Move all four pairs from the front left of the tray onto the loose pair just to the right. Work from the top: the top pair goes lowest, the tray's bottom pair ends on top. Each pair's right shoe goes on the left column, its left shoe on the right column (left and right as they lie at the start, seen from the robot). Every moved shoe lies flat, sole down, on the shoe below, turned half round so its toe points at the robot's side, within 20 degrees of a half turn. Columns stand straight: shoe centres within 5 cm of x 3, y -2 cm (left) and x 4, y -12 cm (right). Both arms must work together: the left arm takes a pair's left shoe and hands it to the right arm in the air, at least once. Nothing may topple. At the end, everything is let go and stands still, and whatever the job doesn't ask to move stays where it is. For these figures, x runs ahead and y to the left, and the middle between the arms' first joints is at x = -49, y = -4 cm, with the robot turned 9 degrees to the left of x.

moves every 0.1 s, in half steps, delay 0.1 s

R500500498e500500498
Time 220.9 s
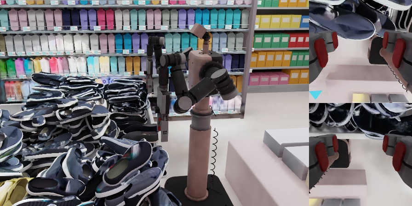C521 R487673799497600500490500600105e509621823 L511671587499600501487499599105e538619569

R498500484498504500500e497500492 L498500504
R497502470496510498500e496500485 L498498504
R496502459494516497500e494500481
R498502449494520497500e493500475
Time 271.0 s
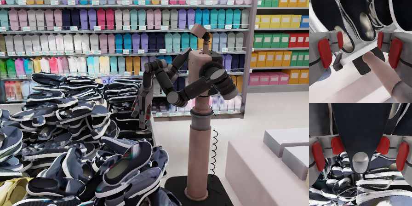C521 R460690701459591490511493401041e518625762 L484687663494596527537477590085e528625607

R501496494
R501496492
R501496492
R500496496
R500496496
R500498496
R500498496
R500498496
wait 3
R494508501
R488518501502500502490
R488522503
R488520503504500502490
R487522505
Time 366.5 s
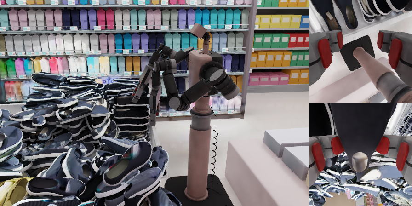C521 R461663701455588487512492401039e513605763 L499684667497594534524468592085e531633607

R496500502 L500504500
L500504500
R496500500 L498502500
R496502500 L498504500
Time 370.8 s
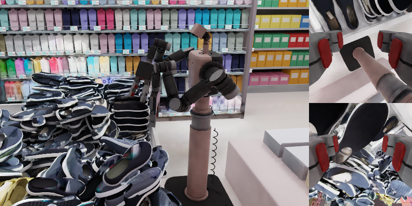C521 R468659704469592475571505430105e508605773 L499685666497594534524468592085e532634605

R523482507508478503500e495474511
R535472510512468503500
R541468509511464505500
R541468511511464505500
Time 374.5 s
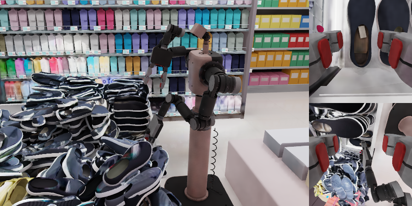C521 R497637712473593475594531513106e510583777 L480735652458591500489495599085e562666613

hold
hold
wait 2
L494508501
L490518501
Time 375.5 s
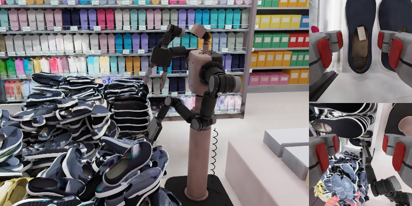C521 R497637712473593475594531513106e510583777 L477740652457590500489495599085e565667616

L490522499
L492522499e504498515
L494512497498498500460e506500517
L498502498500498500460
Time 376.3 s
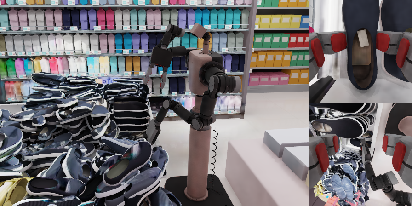C521 R497637712473593475594531513106e510583777 L475745652457590500489495599027e566667617

L498500498500500500478
L498500500500500500478
L492476497514500502490
L485456492528498503490
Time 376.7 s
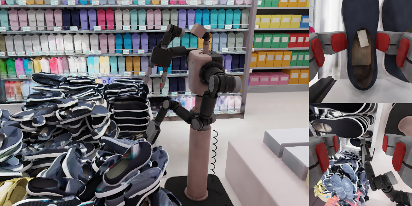C521 R497637712473593475594531513106e510583777 L474743652457590504489490599026e565667616

L489430493522498498490
L491406491513500495490
L492396499507502495490
L496388502503502494490
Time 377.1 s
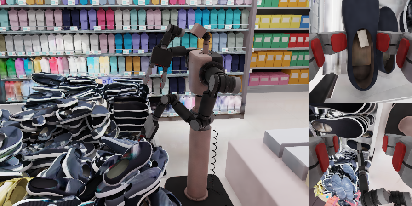C521 R497637712473593475594531513106e510583777 L473725650460591514487480597026e561665613

L515390506502508500490
L533392508501514506490
L531394508501522506490e460470496
L519390512503532506490e445456488
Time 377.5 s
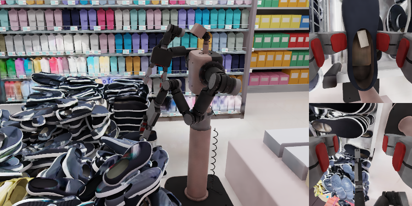C521 R497637712473593475594531513106e510583777 L478705651461590518495479598025e552658617

L513390510501536506490
L509386511503536508490
L507386511503534506490
L507388509503534506490
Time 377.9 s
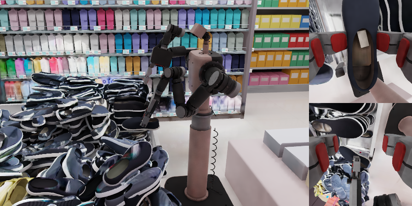C521 R497637712473593475594531513106e510583777 L481681653463588530522477595025e540646615

L507392511505534507490e451416474
L507398509506532505490e456414461
L507424509499530506490
L510450519497530508490
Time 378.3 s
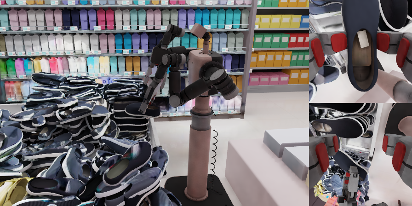C521 R497637712473593475594531513106e510583777 L484659656469586541547476585025e531629612

L512474521495528509490e489476475
L510488521495524509490e493490469
L510498519493522509490
L510500521493524511490
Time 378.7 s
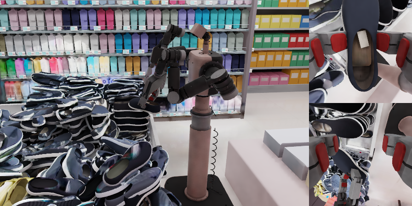C521 R497637712473593475594531513106e510583777 L486655660473586543566484573025e528624609

L511502523495524511490
L513502524497524512490
L513502524497524512490e500502486
L511502523495524511490e498500484
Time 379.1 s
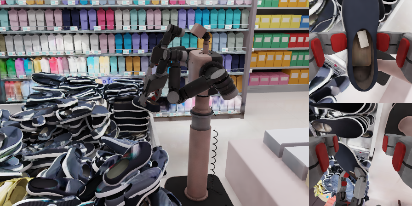C521 R497637712473593475594531513106e510583777 L489654666473585546580493560025e528624608

L510502521495524511490
L511500523497524512490
L512502521499524510490
L510502521499522510490
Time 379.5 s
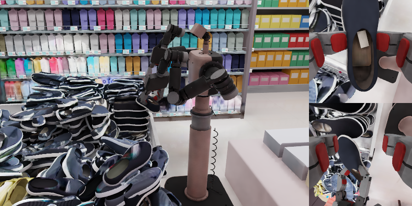C521 R497637712473593475594531513106e510583777 L491654671474584548589501546025e528625607

L507500513499514506490
L507500511499514506490
L508500515499516508490
L508502515499514508490
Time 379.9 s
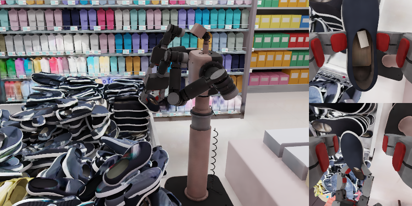C521 R497637712473593475594531513106e510583777 L493654674476583551594508532025e529626606

L507498513501514506490
L505494511501512506490
L505494511499510506490
L505496511500510504490
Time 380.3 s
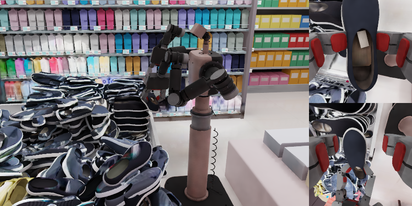C521 R497637712473593475594531513106e510583777 L494654677477581553596512523025e529626606

L503498506500506502490
L508486517501518508490
L515474530502530514490e497488492
L508484517503516508490
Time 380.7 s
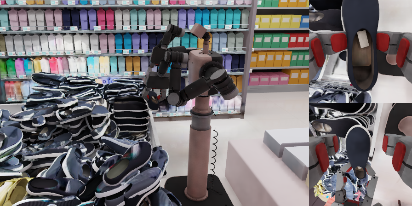C521 R497637712473593475594531513106e510583777 L496652680479580556598517512025e529626606

hold
hold
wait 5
R496512496500500498500 L502494504
R495522491502500496500 L503486506
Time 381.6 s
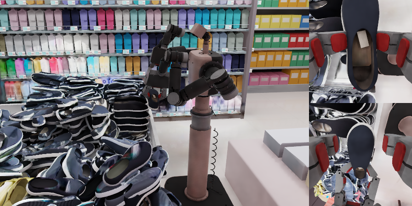C521 R497638711474593475594530513106e510584777 L497650682480579558598519508025e528625605

R495524491502498496500 L505484507
R493524491502498496500 L505484507
R493524491 L503484506
R495524491e495508506 L503482506
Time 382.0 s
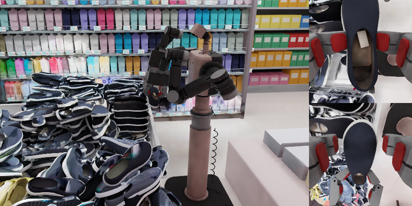C521 R496643710476594476595527514106e509586776 L498647684480579558598519508025e528622607

R498516496500500500460e497502508 L502490504
R498506500500500500460
R498502498500500500460
R498502500500498500460
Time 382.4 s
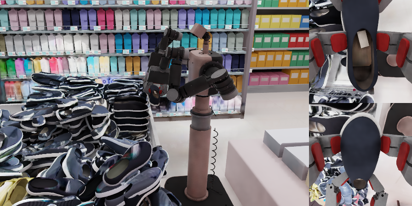C521 R495646708476594476595527514068e509587777 L499644685480578559598519508025e527621608

R500504500500498500460
R500504500500498500460
L500498498500500500540
L502494496500500500540
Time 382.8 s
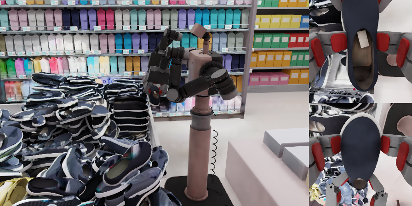C521 R495646708477594475595527514069e509588777 L498645685480579559598519508026e527620607

L501492494500500500540
L501492494500500500535
L503492494500500500526
L500494496500500500507
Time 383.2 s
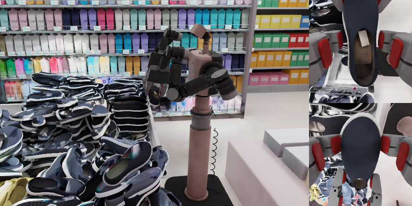C521 R495646708477594476595527515069e508588777 L499643684480578559598519508090e527619607

R499498510 L502498486
R498496522 L503502476
R497494526 L503504474
R497494526 L503504474
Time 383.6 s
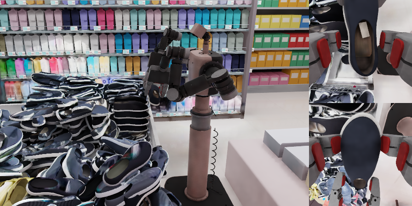C521 R495645711477594475595527515069e508588780 L499643679480579558598519508094e527619605

R497496526 L501506474
R497496526 L501506474
R497496526 L503504474
R495496526 L503504474
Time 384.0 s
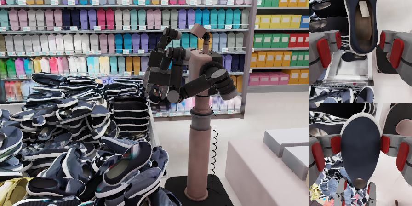C521 R494644717477594475595527515069e506589783 L500644673480579558598519508094e528621601

R497496526e497508508 L503504474
R497494526e497508508 L503504474
R490502517500510498490 L501508476498494498500
R483512512498520496490 L500512478496490496500
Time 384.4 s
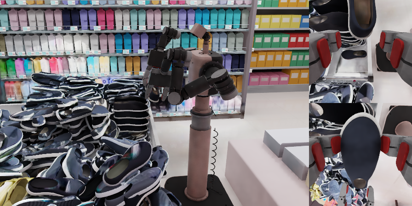C521 R494644722477594476595527514069e506590786 L500645669480579558598519509094e528622599

R481516510496526496490 L499518490497486494500
R479516510497532494490 L498524498495480491500
R481514510497534494490 L500526500495480491490
R481514510494534495490 L498526502495482491490
